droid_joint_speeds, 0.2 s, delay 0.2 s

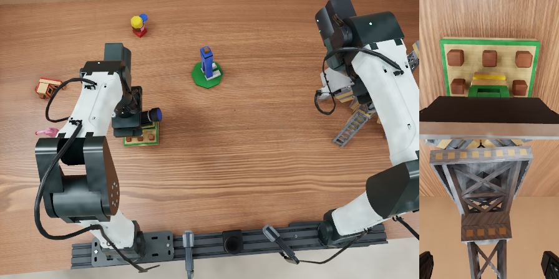R joints 9 98 97 -88 47 -87, 319 -332 247, 12 -71 -70, 99 10 6, 82. L joints -3 104 73 -59 1 -91, 322 236 78, 1 1 -100, 100 -1 1, 72. Camera -4 50 883, 31 -1 -95, -7 -100 -1

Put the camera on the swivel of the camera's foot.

[0.00, 0.00, 0.00, 0.00, 0.00, 0.00, 0.13, 0.12, 0.04, 0.03, -0.05, 0.20, 0.12, 0.41]
